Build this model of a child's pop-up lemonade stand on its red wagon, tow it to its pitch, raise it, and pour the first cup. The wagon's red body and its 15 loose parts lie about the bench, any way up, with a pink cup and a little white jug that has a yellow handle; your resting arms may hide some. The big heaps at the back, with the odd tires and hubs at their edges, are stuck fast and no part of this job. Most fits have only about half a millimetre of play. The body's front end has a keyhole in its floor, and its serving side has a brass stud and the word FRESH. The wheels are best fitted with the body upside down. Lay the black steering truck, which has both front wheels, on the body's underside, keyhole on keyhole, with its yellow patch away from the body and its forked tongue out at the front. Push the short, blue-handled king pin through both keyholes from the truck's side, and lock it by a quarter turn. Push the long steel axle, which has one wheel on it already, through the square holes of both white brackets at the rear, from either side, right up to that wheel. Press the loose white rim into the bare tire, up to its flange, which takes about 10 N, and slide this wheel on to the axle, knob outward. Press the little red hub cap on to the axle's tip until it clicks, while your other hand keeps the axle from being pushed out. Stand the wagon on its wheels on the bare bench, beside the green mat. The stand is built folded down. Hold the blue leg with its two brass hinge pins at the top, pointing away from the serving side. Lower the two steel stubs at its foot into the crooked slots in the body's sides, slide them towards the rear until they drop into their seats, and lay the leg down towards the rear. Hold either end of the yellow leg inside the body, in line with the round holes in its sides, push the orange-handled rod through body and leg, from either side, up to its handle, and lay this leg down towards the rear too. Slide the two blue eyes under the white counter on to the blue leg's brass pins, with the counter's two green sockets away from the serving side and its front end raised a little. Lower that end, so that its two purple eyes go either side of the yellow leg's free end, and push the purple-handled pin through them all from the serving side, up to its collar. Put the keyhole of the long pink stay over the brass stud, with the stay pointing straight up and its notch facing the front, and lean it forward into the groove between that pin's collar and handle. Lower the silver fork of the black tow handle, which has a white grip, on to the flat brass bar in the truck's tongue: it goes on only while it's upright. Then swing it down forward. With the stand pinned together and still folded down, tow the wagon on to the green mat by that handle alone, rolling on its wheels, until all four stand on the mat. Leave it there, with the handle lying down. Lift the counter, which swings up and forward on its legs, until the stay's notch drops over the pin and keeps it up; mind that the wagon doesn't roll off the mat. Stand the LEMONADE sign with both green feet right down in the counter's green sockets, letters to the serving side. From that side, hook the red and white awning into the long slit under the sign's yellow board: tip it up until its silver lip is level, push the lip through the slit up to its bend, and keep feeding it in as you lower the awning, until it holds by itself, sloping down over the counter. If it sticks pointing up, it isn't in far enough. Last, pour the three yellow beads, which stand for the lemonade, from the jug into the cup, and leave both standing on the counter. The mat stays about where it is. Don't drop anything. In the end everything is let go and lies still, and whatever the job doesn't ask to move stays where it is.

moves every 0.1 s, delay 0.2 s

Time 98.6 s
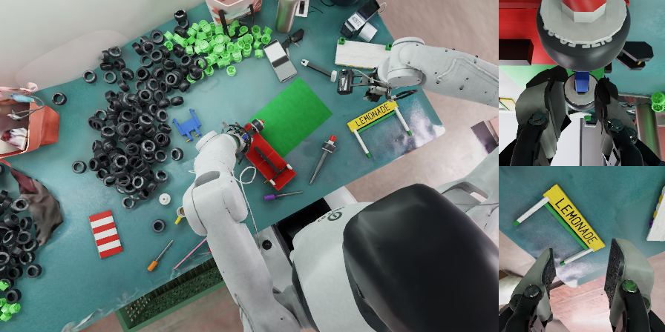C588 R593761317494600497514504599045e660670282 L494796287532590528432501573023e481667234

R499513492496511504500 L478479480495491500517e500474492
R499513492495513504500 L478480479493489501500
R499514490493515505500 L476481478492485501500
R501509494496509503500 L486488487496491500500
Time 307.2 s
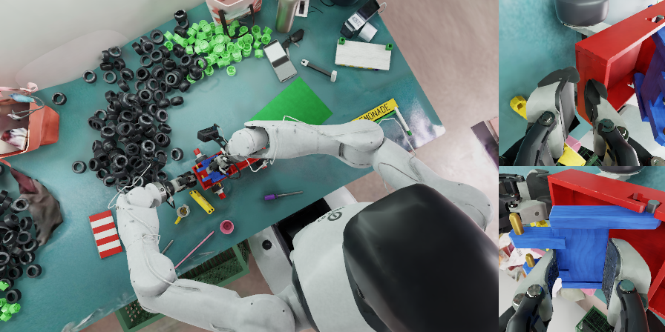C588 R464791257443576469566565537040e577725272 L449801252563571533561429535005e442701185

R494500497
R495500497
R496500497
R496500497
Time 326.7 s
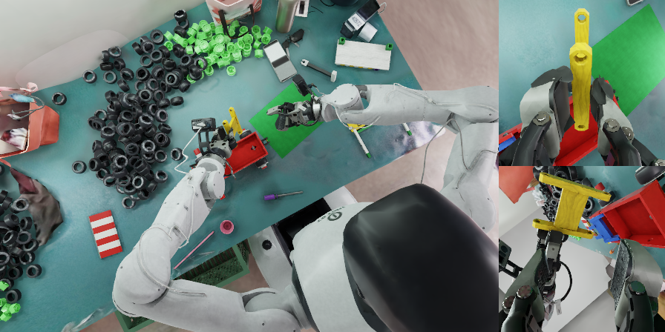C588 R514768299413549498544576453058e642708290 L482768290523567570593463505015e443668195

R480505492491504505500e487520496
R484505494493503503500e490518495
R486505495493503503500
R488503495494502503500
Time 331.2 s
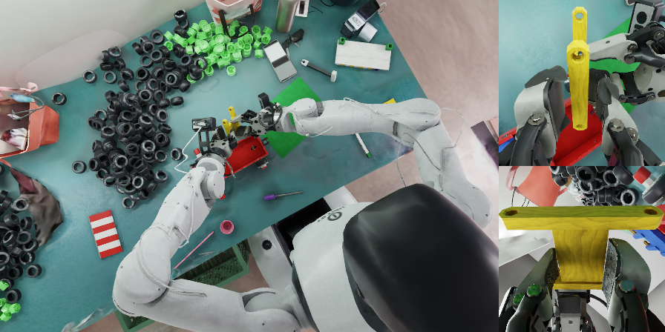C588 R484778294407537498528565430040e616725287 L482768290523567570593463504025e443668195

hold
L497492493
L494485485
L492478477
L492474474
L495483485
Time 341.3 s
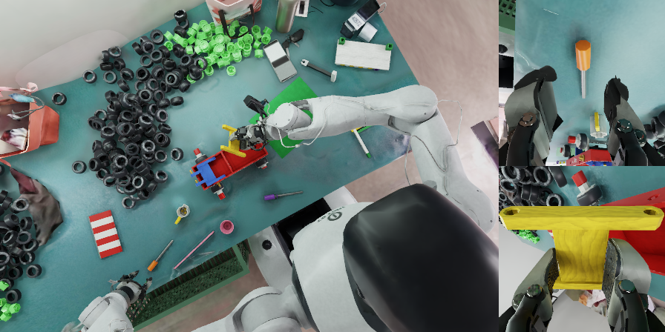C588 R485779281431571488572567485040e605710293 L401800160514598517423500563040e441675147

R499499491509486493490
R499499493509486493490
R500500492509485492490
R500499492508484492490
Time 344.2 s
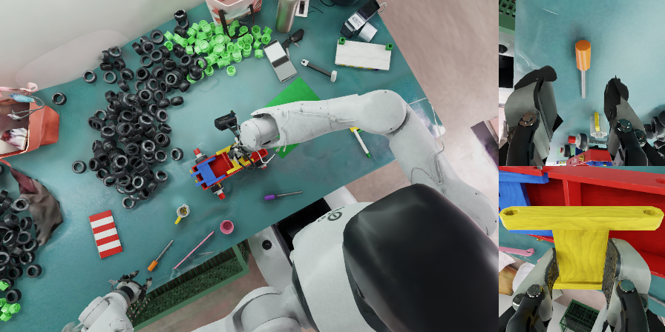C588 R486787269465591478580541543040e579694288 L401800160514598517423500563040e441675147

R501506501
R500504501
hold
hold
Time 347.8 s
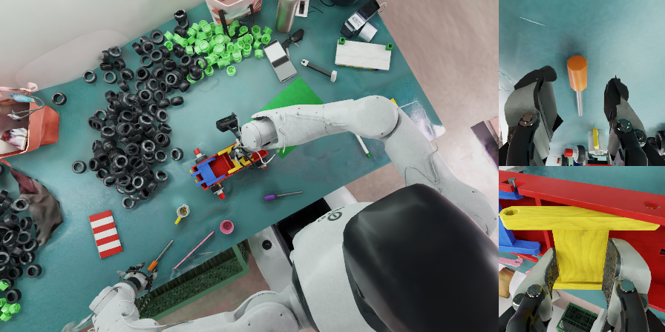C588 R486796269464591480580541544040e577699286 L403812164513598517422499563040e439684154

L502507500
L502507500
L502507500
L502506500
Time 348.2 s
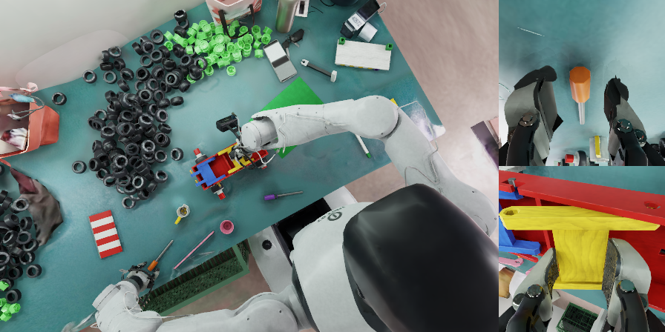C588 R486796269464591480580541544040e577699286 L404815164513598517422500563040e439686157

L501504500500500499460
L501501500500500499460
L501500499500500500474e501500496
L501500499500500500483
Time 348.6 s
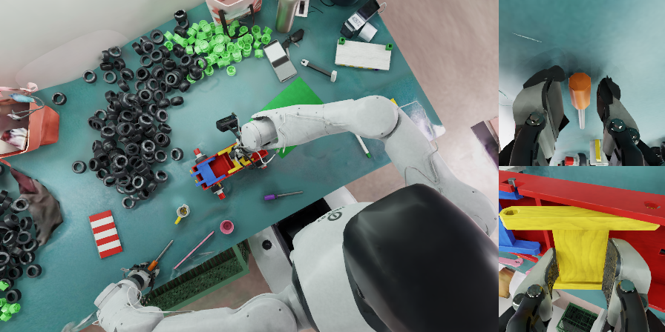C588 R486796269464591480580541544040e577699286 L404817165514598517422500563018e438688158

L501501500500499500483
L502501499500499499483
hold
hold
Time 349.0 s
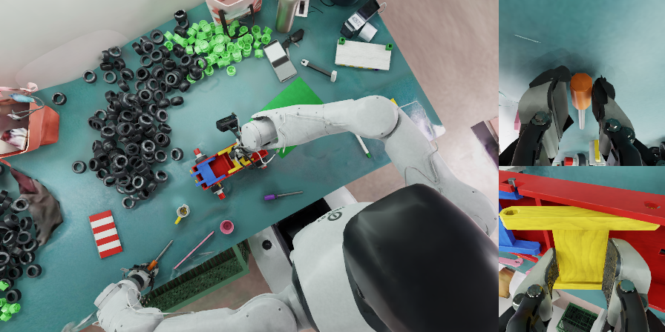C588 R486796269464591480580541544040e577699286 L404817165514598517422500563018e439687157

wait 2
L502483498498504500490
L503467496496507499490
L504472501497509497490
L506484503497513496490
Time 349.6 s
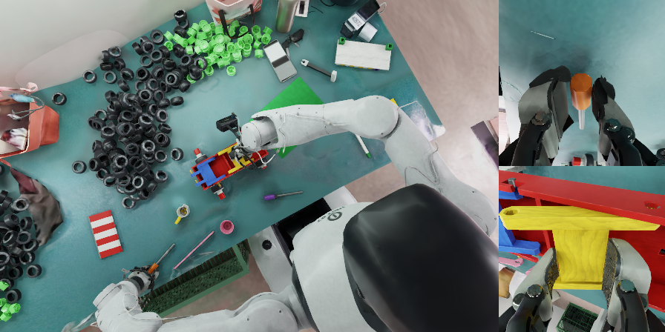C588 R486796269464591480580541544040e577699286 L405811161516598510426505568018e439684155

L507490497494516496490e499496502
L507493493493516496490e499497504
L507493496494516496490
L507493495493517496490
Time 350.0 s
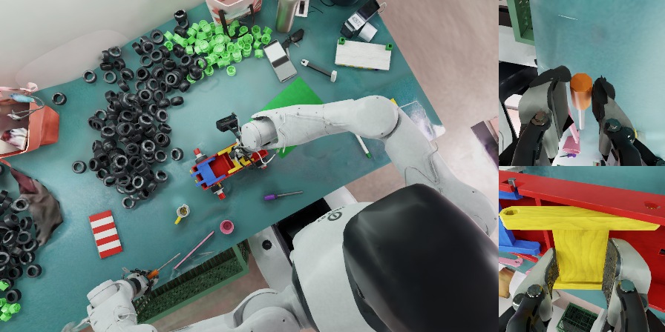C588 R486796269464591480580541544040e577699286 L408806159522598499441514580018e439679152

L505493494493516496490
L504492493493516496490
L504492492493517496490
L504492493494517496490
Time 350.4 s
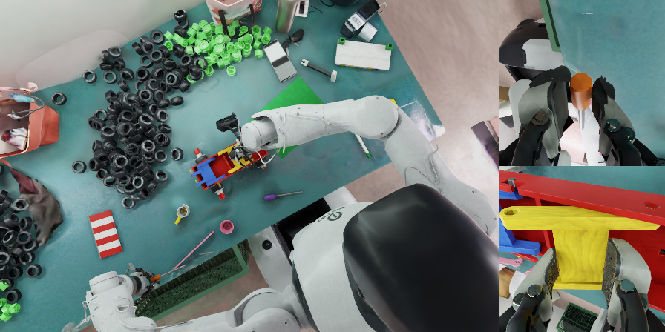C588 R486796269464591480580541544040e577699286 L410803155525595480466528590018e438677158

L503491493494517496490e499494508
L502491493494517497490e500494507
L501491496494517497490
L500490496494518497490
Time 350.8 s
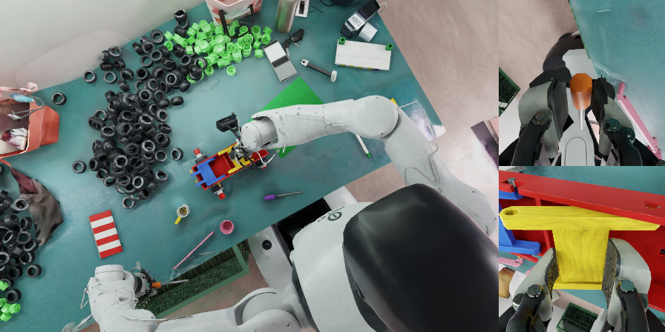C588 R486796269464591480580541544040e577699286 L410799151522591465492538592018e438675163

L499490495495517497490
L500491494495517497490
L499490496495518497490
L498490497495518497490
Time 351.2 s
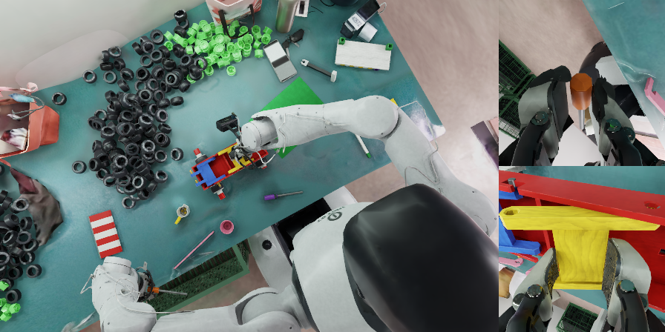C588 R486796269464591480580541544040e577699286 L409795148514587453517545588018e438671168

L497490498495518497490e501491507
L497490498495518497490e502491506
L498491500496517498490
L496490500496518498490
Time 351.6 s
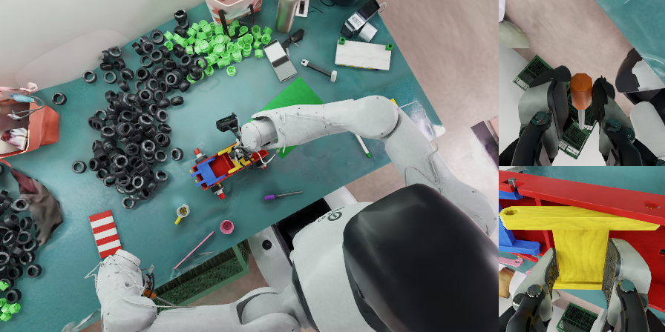C588 R486796269464591480580541544040e577699286 L408791147503583444542550576018e439667173

L497492501496518497490
L496493502497518498490
L497496503497518498490
L497497503497518498490
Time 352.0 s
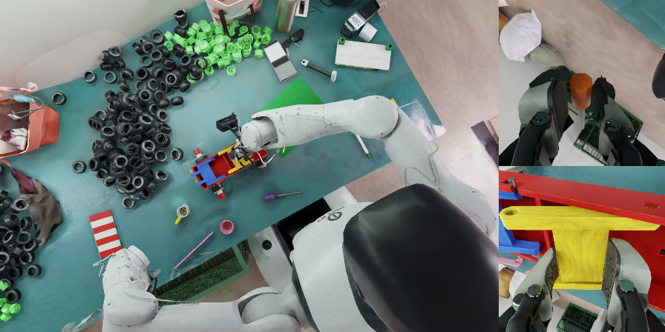C588 R486796269464591480580541544040e577699286 L405788148489580441562552559018e440664177

L497499504497518498490
L498500504497518498490
L498501506497518498490
L499502506497518498490
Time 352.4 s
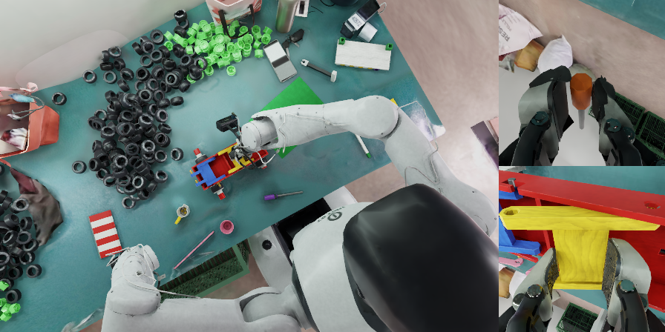C588 R486796269464591480580541544040e577699286 L403788151474578443576553537018e441662182

L499502507498518498490
L500502507498518498490
L500502508498518499490
L500502509498518499490e502500506
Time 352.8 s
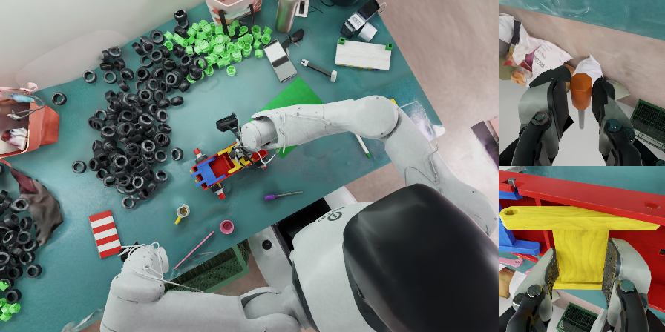C588 R486796269464591480580541544040e577699286 L401789155461578450585551514018e442662187

L501502509499517498490e501500505
L502503509500514498490
L502501506499511499490
L502501504499509500490
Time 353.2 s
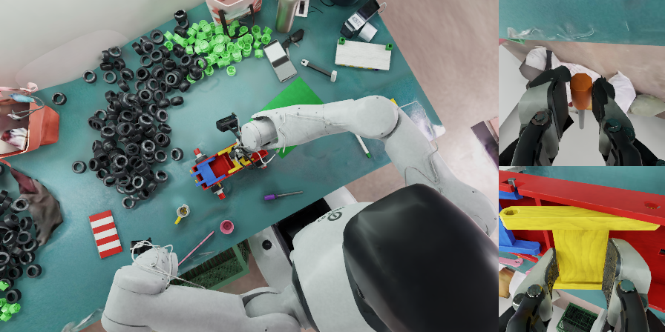C588 R486796269464591480580541544040e577699286 L401790160451578461586550492018e443662191

L502501504499508500490
L502501505500508499490
L501501505500508499490
L501500503499506500490
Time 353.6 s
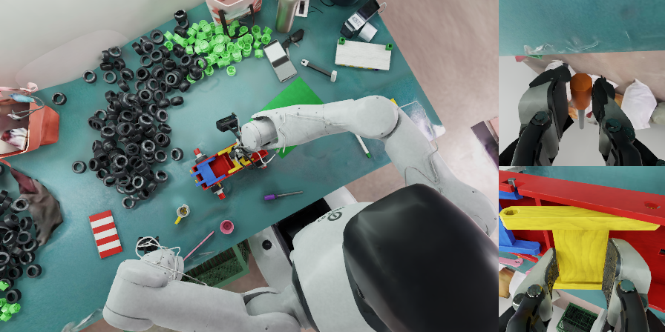C588 R486796269464591480580541544040e577699286 L402791163447579468585549480018e444662193

hold
hold
hold
hold
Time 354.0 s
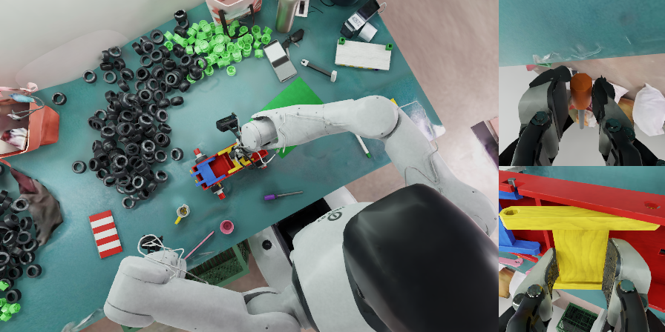C588 R486796269464591480580541544040e577699286 L402791164445578471584549475018e444663195

L501502506501508499490
L503503514501516499490
L507503515501518499490
L508503515501518498490
L509503514501517498490
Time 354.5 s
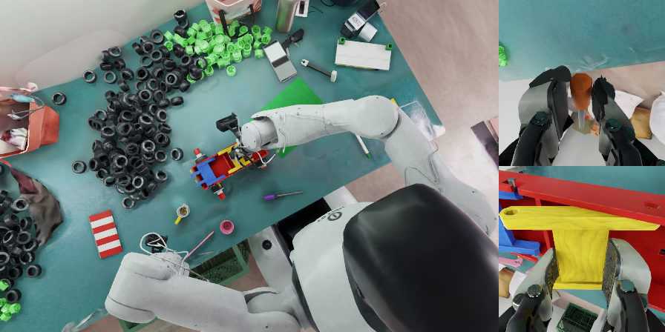C588 R486796269464591480580541544040e577699286 L403792170441579484578549461018e445664197

L509503516501518498490
L512503516502518498490
L512503516502518499490
L514503515502518498490
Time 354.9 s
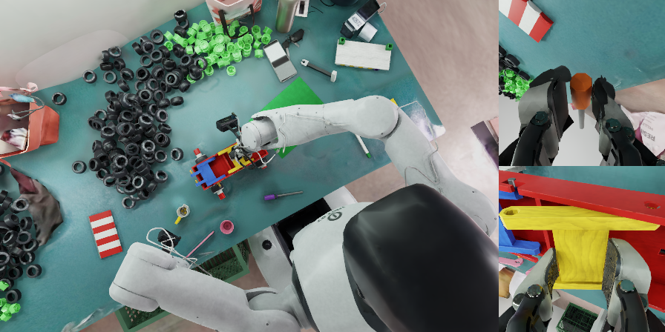C588 R486796269464591480580541544040e577699286 L407793178442581502566549442018e446666201

L515503516503518498490e500506502
L516502516503517498490e499506501
L516502515503517498490
L518501517503518498490
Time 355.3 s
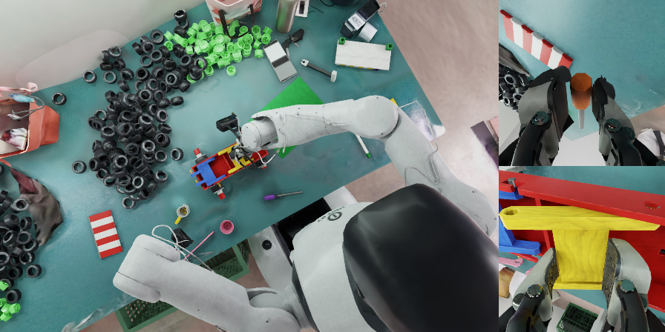C588 R486796269464591480580541544040e577699286 L414794186447582522549551429018e447669203

L519501515503517498490
L520501515504517498490e485492467
L519499517506516499490e487493468
L519498519506516499490
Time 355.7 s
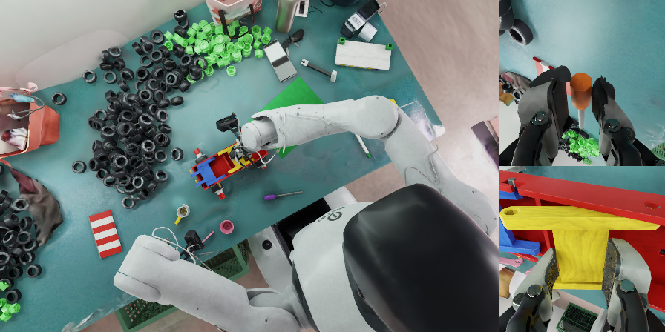C588 R486796269464591480580541544040e577699286 L423794193459582539529552420018e445670201

L520498518506516498490
L523498517506516498490e494499481
L523497515506516498490e494499482
L524496516506516498490
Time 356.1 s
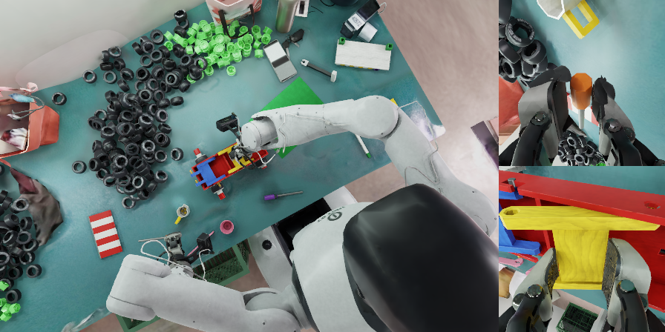C588 R486796269464591480580541544040e577699286 L434794200474580555510559420018e442669193

L524496516506516498490
L528497515506517498490e496501486
L527496513507516498490e495501480
L527494514508516497490
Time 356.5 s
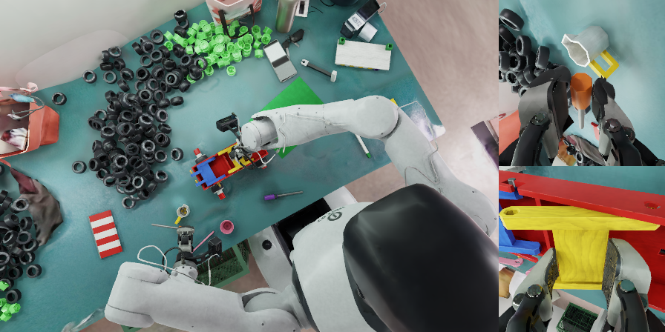C588 R486796269464591480580541544040e577699286 L446792206494575566492565425018e441670189

L529494515507516498490
L516497509504509499490e496498479
L517497507504508498490e495498471
L525493511507512498490
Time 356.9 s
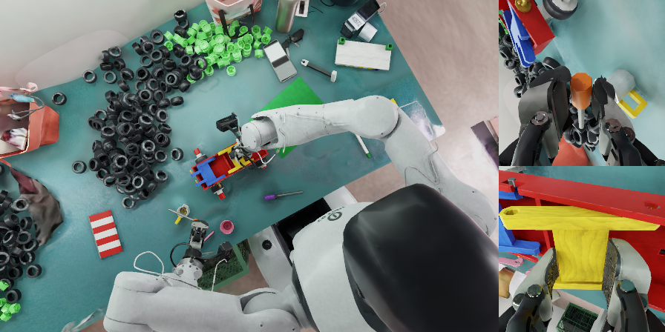C588 R486796269464591480580541544040e577699286 L458791211512569571480572433018e439671183

L518495510505509499490
L518497508505509499490e498502479
L528495509506513498490e498504474
L519494510506508498490
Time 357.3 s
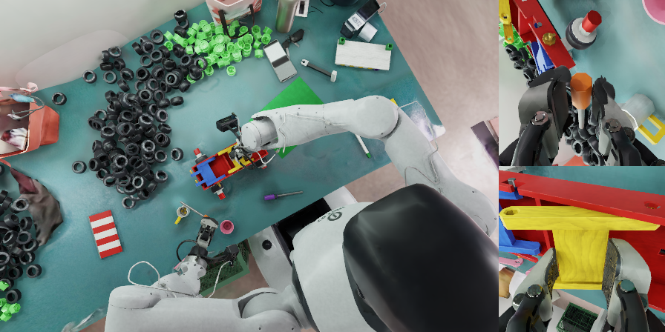C588 R486796269464591480580541544040e577699286 L468789213526563573471577443018e438671176

L520494511506508498490
L529495509506512498490
L526495508505510498490e499506486
L527495508504509498490e500507484
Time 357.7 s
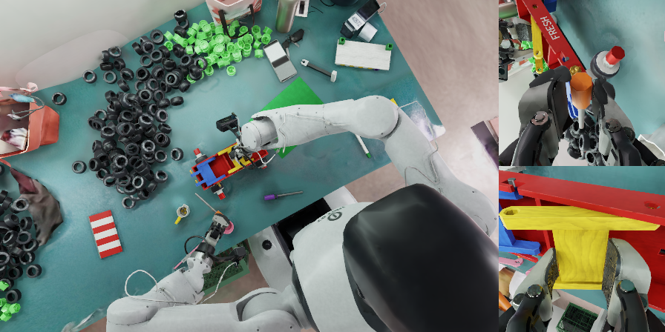C588 R486796269464591480580541544040e577699286 L480786217540556573466583455018e438673170

L531493511505509498490
L534492512506510497490
L534497511505509497490
L533501512504508498490e499518507
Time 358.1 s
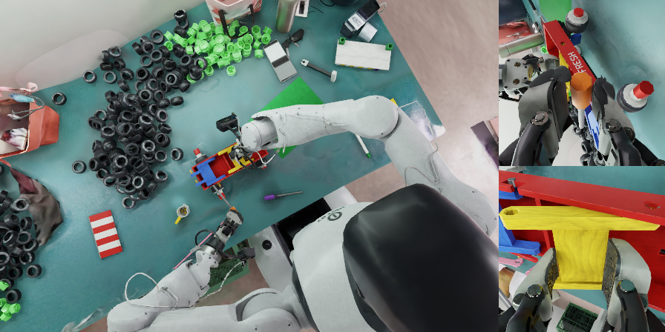C588 R486796269464591480580541544040e577699286 L492784220552549570463587466018e437677168

L535502513504507498490e500519510
L521501508503504499490
L519509507501503499490
L522519511501502499490
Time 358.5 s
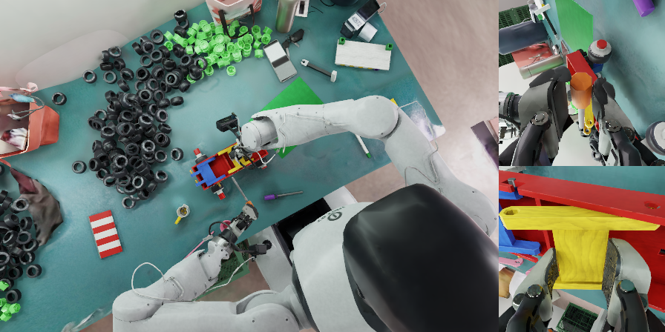C588 R486796269464591480580541544040e577699286 L504784224560544567462589475018e438684173

L525521512502503499490
L517516507
L513513506
L511513507
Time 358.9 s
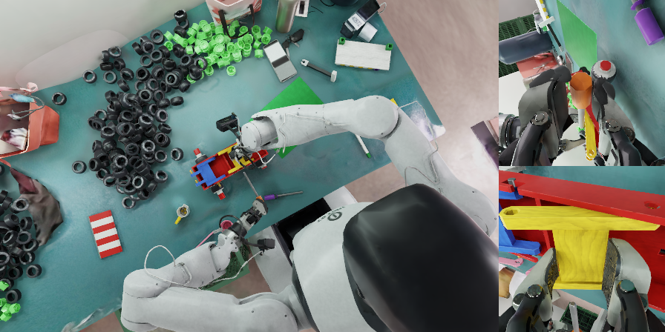C588 R486796269464591480580541544040e577699286 L513791228563543565462590477018e439692181

L511512507
L509510506e504513504
L507508505500501500490e503510501
L505507504
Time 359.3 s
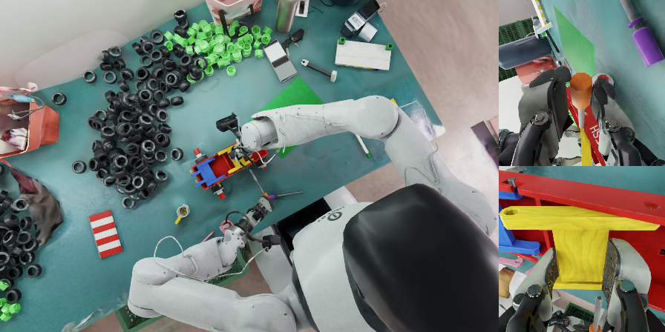C588 R486796269464591480580541544040e577699286 L518795230563543565462590477018e441697185

L503506504
L503505504
L503505504
L504505504
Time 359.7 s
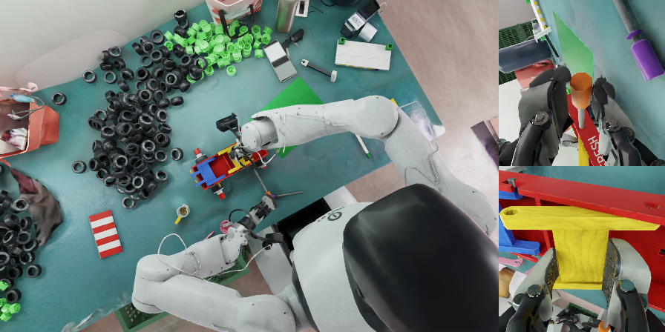C588 R486796269464591480580541544040e577699286 L520797231563543564463590477018e442701186

L502504503
L500502502
L498501502
L498501502
